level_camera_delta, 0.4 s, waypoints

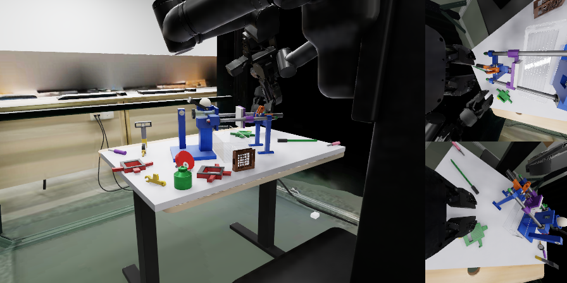R 212 232 1215, -22 80 -55, -81 17 56, 23. L 224 119 1028, 33 86 39, -34 -28 90, 29. Camera 313, 0 26 96, 100 0 0

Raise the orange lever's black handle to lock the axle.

R500500500500500500501 L517514489533482511501
